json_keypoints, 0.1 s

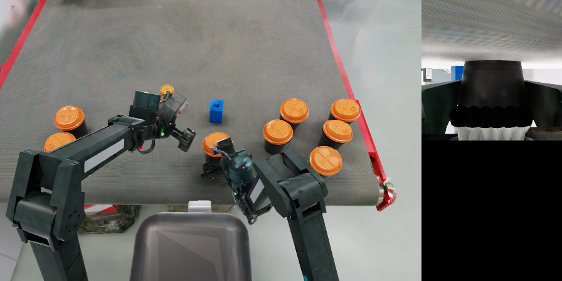R 469 -24 28, 84 41 -35, -44 90 0, 67. L 485 89 141, 55 -42 -72, 60 80 -1, 87. Camera -17 -1 842, 55 0 -84, 2 -100 2
{"right": {"points": [368.1, -73.5, 69.4, 488.2, -62.8, 27.7, 450.0, 14.9, 27.5]}, "left": {"points": [418.8, 139.3, 227.4, 517.5, 131.7, 140.9, 453.1, 45.8, 141.7]}}

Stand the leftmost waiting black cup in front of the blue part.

{"right": {"points": [367.3, -72.9, 68.8, 491.9, -71.5, 27.1, 444.7, 24.6, 26.8]}, "left": {"points": [418.7, 139.3, 227.4, 517.6, 131.6, 141.1, 453.2, 45.7, 141.7]}}
